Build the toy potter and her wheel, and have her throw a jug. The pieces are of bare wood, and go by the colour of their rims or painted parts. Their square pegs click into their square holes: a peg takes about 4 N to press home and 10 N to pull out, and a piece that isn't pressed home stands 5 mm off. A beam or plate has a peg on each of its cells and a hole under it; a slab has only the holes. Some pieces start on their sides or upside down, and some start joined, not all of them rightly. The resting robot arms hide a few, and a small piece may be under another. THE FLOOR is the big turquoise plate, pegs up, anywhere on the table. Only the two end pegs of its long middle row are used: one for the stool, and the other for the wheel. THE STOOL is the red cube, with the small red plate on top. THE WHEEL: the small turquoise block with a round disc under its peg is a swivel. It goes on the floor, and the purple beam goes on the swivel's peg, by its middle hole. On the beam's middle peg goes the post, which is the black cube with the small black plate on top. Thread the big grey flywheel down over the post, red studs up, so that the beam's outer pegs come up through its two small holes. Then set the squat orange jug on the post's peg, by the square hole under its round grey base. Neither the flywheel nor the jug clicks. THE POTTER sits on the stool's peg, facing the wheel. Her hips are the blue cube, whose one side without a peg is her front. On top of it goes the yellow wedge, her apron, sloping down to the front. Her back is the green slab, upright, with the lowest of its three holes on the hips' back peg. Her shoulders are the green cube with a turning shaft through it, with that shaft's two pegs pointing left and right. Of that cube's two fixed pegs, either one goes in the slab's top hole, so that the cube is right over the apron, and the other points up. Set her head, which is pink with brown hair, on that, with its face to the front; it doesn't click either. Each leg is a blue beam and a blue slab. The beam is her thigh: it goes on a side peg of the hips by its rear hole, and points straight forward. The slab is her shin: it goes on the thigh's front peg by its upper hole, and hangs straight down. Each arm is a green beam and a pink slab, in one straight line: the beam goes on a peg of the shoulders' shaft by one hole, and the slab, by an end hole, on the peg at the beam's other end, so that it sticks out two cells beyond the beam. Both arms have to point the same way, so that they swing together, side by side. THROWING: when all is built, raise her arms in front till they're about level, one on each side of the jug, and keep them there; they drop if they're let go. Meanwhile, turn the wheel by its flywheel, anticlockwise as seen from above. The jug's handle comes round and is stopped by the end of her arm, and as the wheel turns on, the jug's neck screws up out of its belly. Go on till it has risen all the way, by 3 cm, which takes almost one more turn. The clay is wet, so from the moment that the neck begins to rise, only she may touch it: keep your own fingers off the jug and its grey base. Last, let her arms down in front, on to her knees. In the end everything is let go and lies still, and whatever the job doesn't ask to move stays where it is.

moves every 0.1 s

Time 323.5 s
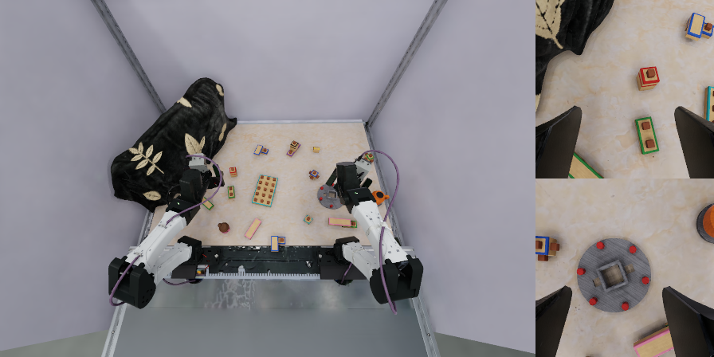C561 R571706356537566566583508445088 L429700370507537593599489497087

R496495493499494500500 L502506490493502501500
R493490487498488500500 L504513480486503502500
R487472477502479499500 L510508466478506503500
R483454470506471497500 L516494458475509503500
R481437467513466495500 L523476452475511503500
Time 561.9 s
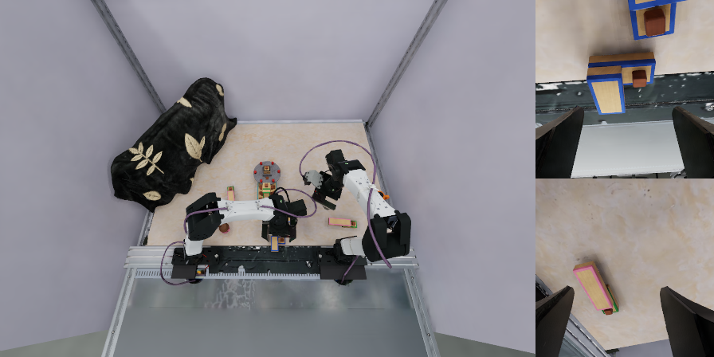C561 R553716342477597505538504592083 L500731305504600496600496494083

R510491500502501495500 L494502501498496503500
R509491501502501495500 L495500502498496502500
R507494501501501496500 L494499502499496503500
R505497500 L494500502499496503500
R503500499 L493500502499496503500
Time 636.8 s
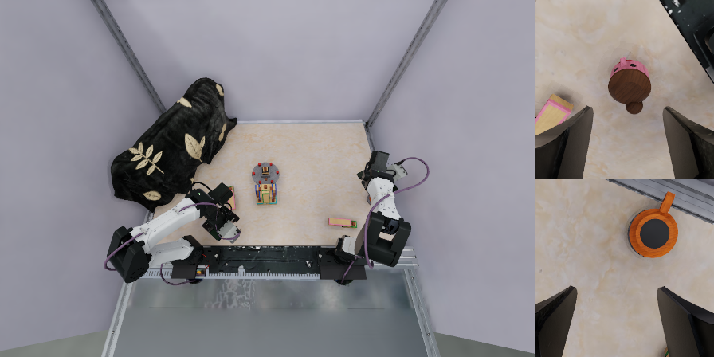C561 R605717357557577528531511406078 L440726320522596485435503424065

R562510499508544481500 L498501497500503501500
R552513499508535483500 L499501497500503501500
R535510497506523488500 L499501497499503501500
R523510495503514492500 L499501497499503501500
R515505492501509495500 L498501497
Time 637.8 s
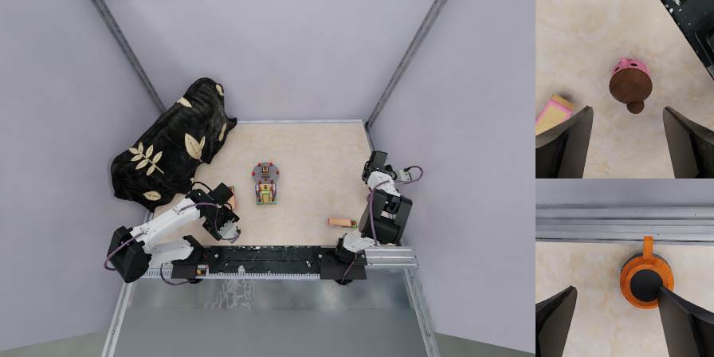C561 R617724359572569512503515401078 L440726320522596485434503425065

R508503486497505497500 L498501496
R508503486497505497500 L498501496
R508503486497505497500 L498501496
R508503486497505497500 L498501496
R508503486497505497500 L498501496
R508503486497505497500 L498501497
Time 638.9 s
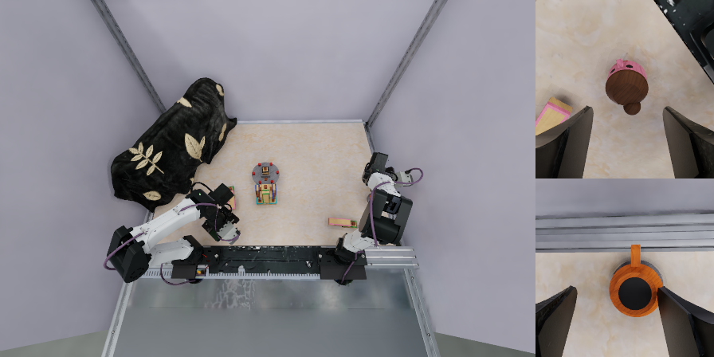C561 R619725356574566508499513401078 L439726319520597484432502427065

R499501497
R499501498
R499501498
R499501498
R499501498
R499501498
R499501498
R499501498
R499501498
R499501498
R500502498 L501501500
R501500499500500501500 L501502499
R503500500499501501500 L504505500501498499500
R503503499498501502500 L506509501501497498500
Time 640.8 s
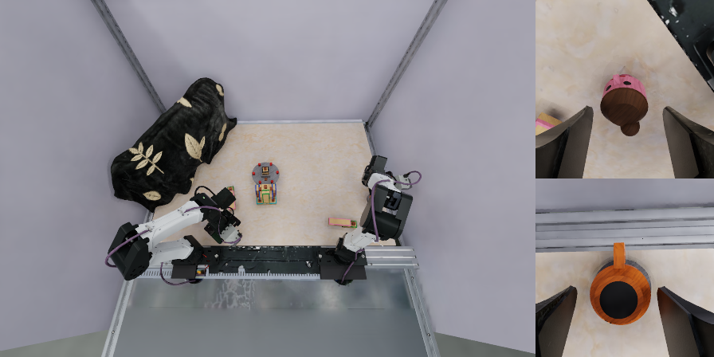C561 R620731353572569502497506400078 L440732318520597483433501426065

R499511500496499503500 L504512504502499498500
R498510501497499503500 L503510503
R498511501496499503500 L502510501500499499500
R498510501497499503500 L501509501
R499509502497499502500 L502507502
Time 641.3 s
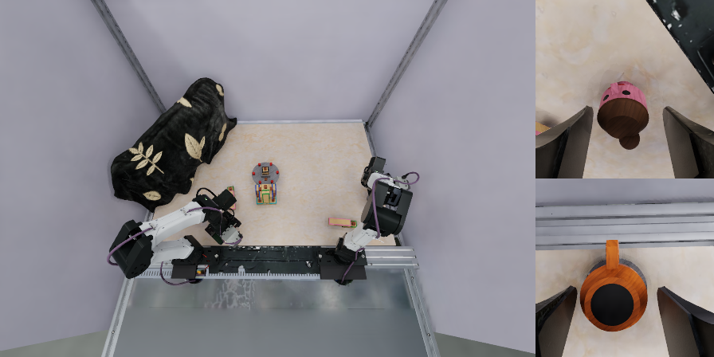C561 R619735352571571498496501400078 L440736318520597483433500426065

R499508502497499502500 L502506502
R499508502497499502500 L502505502
R499506502498499502500 L502504502
R499503503 L502503503
R500502504 L502502502
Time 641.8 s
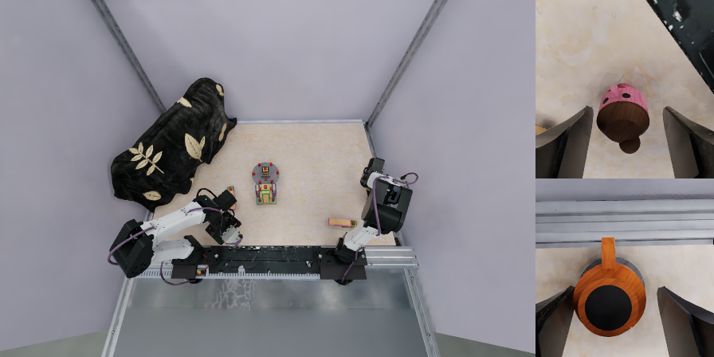C561 R619737351570571496496498400078 L440737318520597483433501426065

R500501504 L502502502
R500501504 L502502502
R500501504 L502502502
R500501504 L502502502
R500501504 L502502502
R500501504 L502502502
R500500505 L501501501
R500498505
R500497505
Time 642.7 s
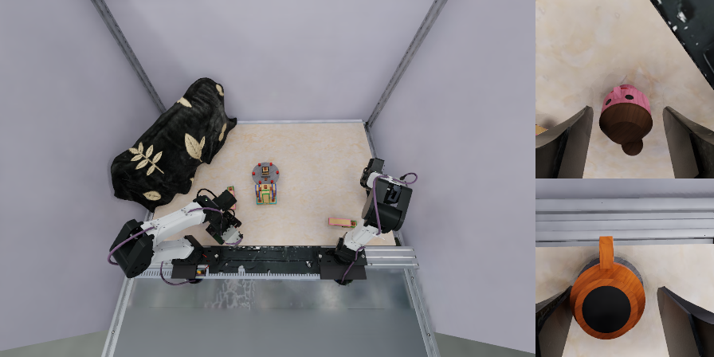C561 R619738351570572495497497400078 L440737318520597484433502426065

R500497505
R500497505
R500497505
R500497505
R500497505
R500497505
R500498504
R500498503
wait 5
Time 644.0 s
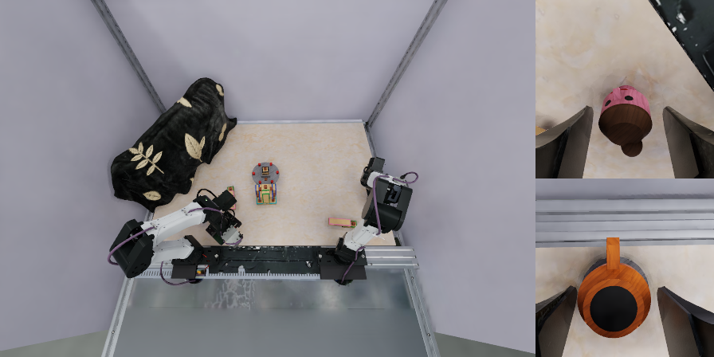C561 R619737352569572497497498400078 L440737318521596483433502426065

R500500500500500500460 L500500500500500500460
R500500499500500500460 L500500501500500500460
R500500499500500500460 L500500501500500500460
R500500499499500500460 L500500500500500500460
R500500499499500500460 L500500500500500500460
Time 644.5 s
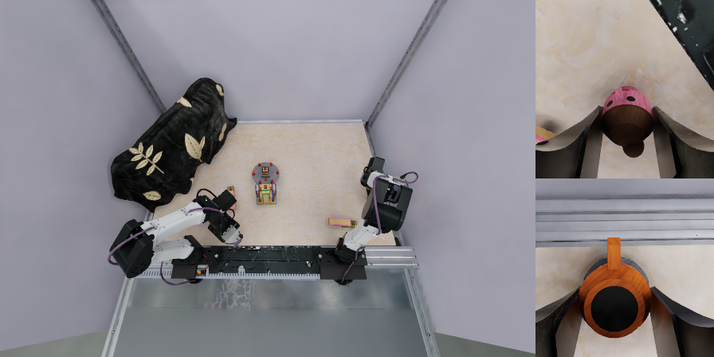C561 R619737352569572497497498400060 L440737318521596483433502426044

R500500499499500500460 L500500500500500500460
hold
hold
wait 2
R499499497499500500490 L499499499500500501490
R498497495498500501490 L497497497499500502490
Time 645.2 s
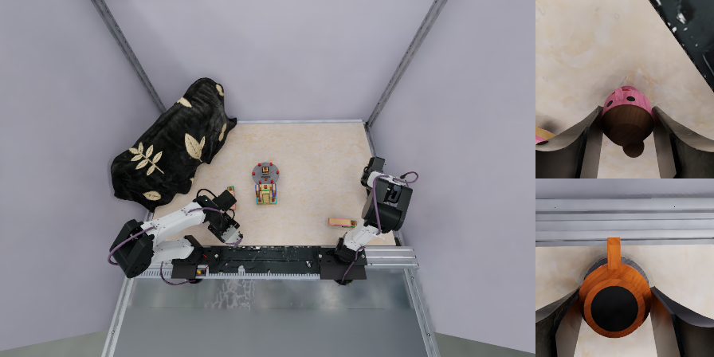C561 R619737352569572496497498400060 L440737318521596483433502426044

R498488494 L495490495498499503490
R497480493497500501490 L493483493497498504490
R499472498500500500490 L495470496498493505490
R502466504504500498490 L499458501499488505490
R503470505505500498490 L508445511501476507490
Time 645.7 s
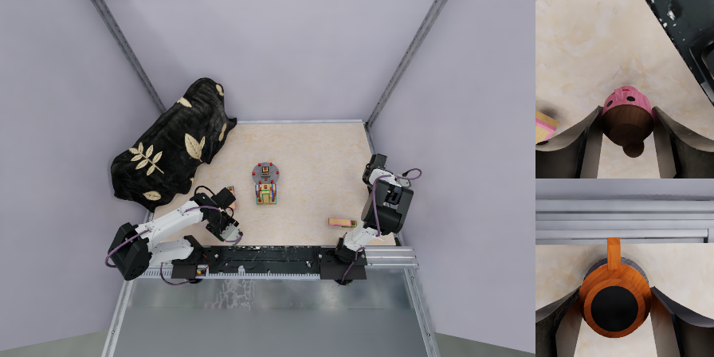C561 R619732351568573495498495400060 L440730318521596483439499421044

R501478503504500498490 L514439515502466510490
R500487500 L520434520502457512490
R499492499 L522434522502451513490
R501492500 L522435523502448512490
R501491501503500499490 L521436522503447510490
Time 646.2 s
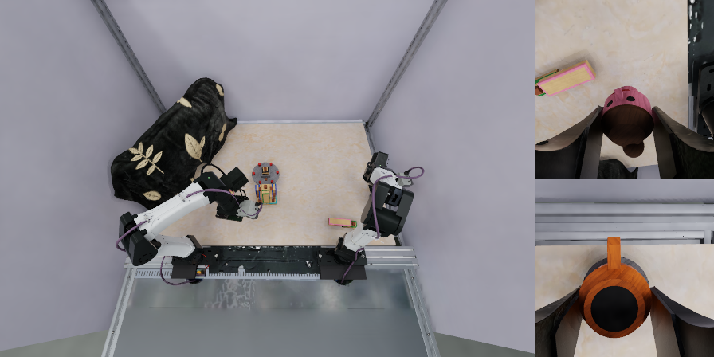C561 R619730351568573495498495400060 L453705327521598496482500402044

R501491501503500498490 L522441522504448507490
R501491502503500498490 L523445523504449505490
R501491502503501498490 L526458525504447503490
R502491501503501498490 L530469528504446502490
R502491501503501498490 L532483530504443501490
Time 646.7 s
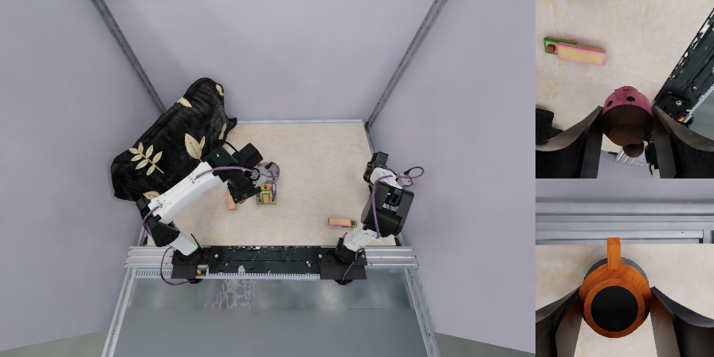C561 R619730351568573494498494400060 L465687336519598510541501409044

R502491502504501498490 L535491532504441500490
R502491502504501498490 L537495534505441498490
R502491502504501498490 L539496535506441497490
R502491502504501498490 L539497535507446495490
R502491503504501498490 L538498534508451494490
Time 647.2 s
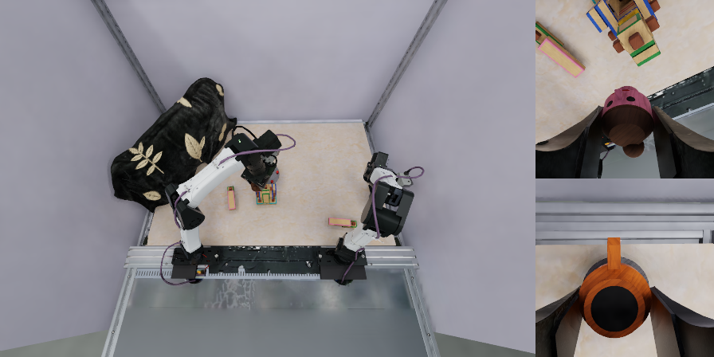C561 R619730351568573494498494400060 L481686348513597520588499452044

R502491503504501498490 L529505527507464495490
R501491503503500498490 L521511520507475496490
R501492502503500498490 L509513511505486499490
R502492502503501498490 L504513507505493501490
R502492502503501498490 L502506506505497502490
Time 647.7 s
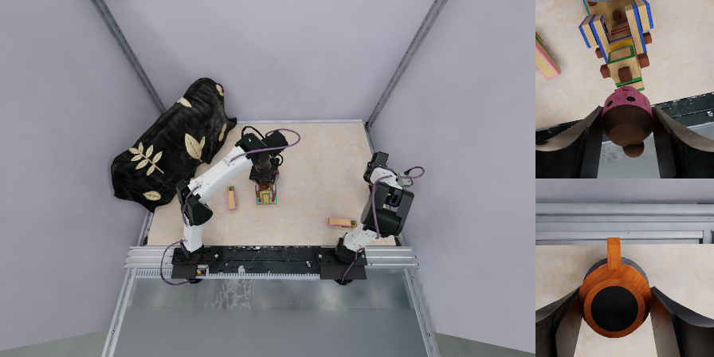C561 R619729351568573495498495400060 L486692351509597522597497475044

R502493502503501498490 L502499507506498501490
R502493502503501498490 L502494507507499500490
R502493502503501498490 L502494507507499500490
R502492502503501498490 L502494507507499500490
R502493502503501498490 L502494507507499500490
R502493502503501498490 L502494507507499500490
R502493502503501498490 L502494507507499500490
R502493502503501498490 L501494507507499500490
R502493501503501498490 L501494506507499501490
R502493501503501498490 L501494506507499501490
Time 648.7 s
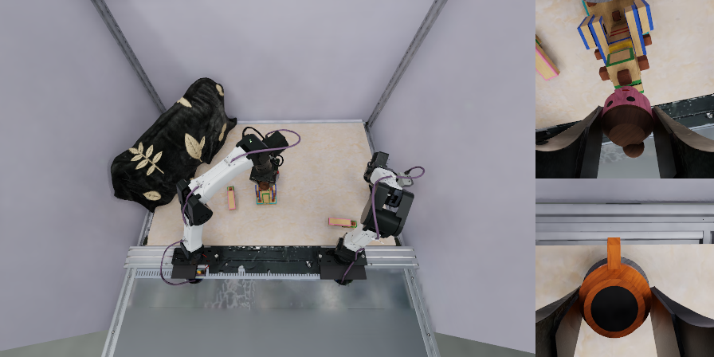C561 R619728351568573495498496400060 L486693351509597522597497476044

R502495501 L501494506507499501490
R502497501 L501494506507499501490
R502498500 L501494506507499501490
R501498500 L501494506506499500490
R501498501 L501495506505499500490
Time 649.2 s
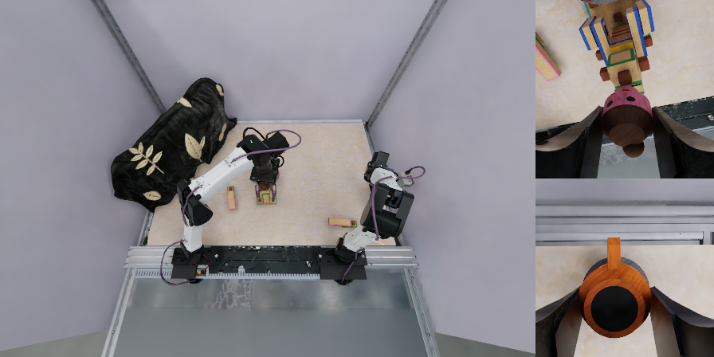C561 R619728351569573496498497400060 L486693352508597524597498476044

R501498501 L501495506505499500490
R502498500 L500495506505499500490
R502498500 L500495505505499500490
R501498501 L500495506505499500490
R501498501 L501495505505499500490
R501498501 L500495505505499500490
R502498500 L500495505505499500490
R502498500 L500495505505500500490
R502498500 L501495505505500500490
R501498501 L500496505504500500490
L499498506504500501490
R501498501 L499500507504499502490
R502499500 L499502507504499502490
R502499500 L499502507503499502490
L499503507503499502490
L499502507503499502490
L499502507503499502490
L499502507503499502490
L499502507503499502490
L499502507503499502490
L499502507503500502490
L500502506
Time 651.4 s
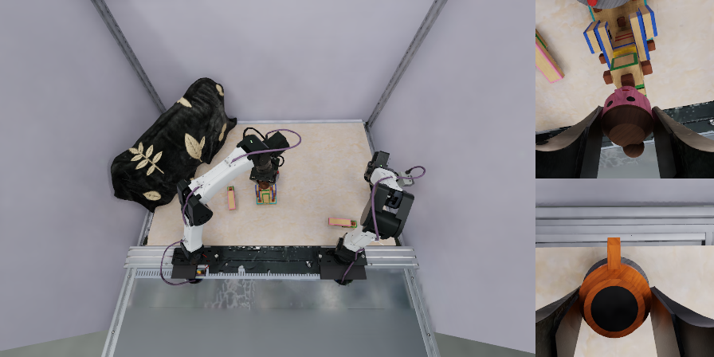C561 R619727352569572497498498400060 L486693353507596526597500476044

L501502504
L501502503
L501502502
L501502502
L501502502
L501502502
L501502502
L501502502
L501502501
L501502501
L501502501
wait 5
L500501501
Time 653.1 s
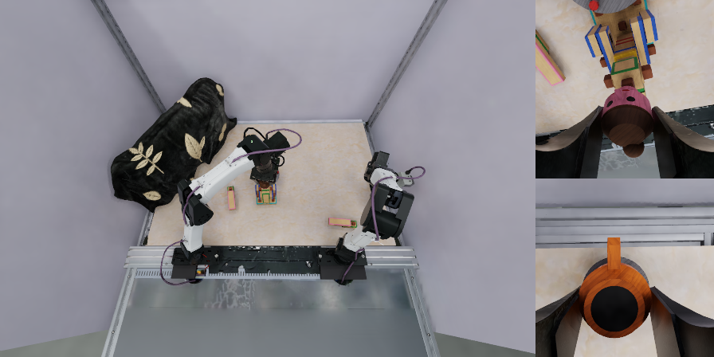C561 R619727352569572496497498400060 L486693354506596527597500477044

hold
L499502501500500501490
L499503502
L500506502500500502490
L500509502499500503490
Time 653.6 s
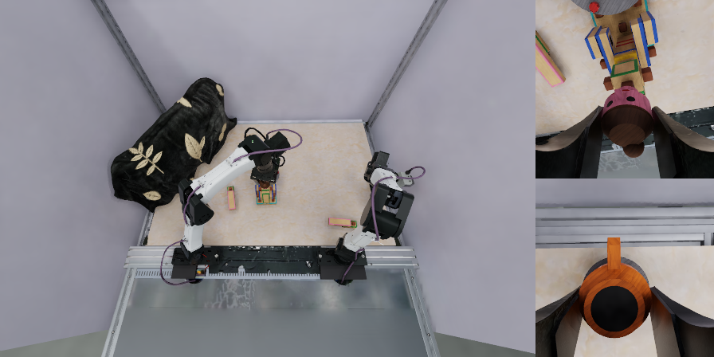C561 R619727352569572496497498400060 L486694354505596527597501477044

L500509501498500503490
L500509500498500503490
L500507500498500502490
L499504499
L499503499
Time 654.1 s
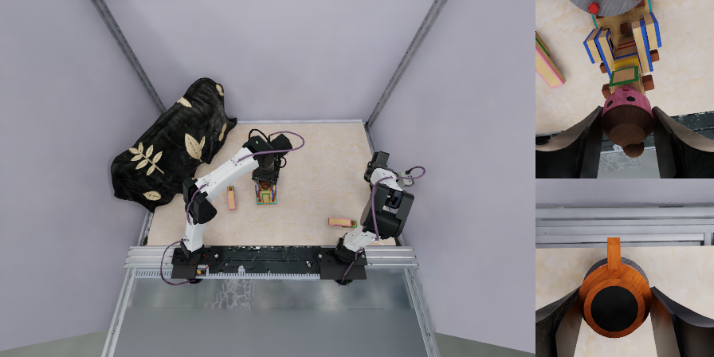C561 R619727352569572496497498400060 L487697355502597525597504477044

L498503498500501500490
L498504497500501499490
L498504497
L498504496
L498504497
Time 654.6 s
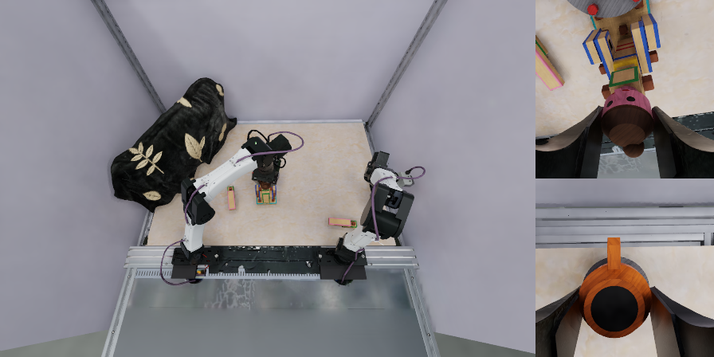C561 R619727352569572496497498400060 L487698355504596526597503477044

L498504497
L498504497
L498504497
L498504497
L498504497
L498504497
L498504497
R488500501497493504490 L498503497
R477501502494486508490 L498502498
R456498506491473513490 L499501498500501500516
R436496511489461518490 L499500499500500500516
R421494515488451520490 L499500499500500500516
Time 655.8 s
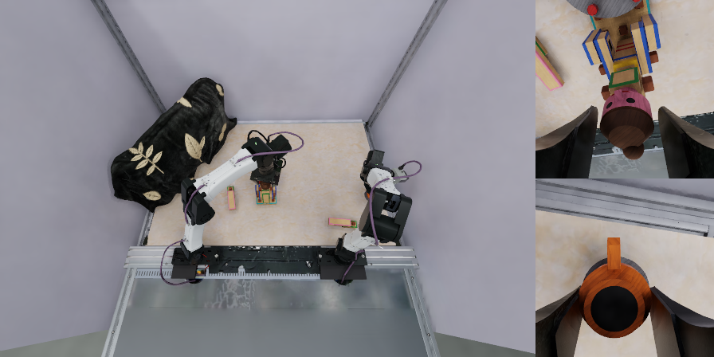C561 R609725354564577507519493402060 L487698355504596526597503477057

R416493516487447521490 L499498499
R415493515487445519490 L498494498501500499500
R416493515487444518490 L497489498502500498500
R416488519491443516490 L495478496504500495500
R417482523494443516490 L493468495506500492500
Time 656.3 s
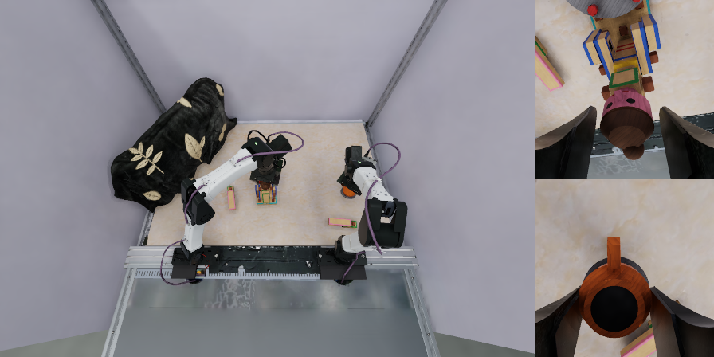C561 R581723359538589527574489434060 L487698355504596527597502477059

R416480524497442515490 L487457494507499490500
R416479523498441514490 L481449494508498489500
R415481521499441513490 L465450494504494490500
R415483519499440513490 L450457492499491492500
R414485519500440513490 L437470498495487495500
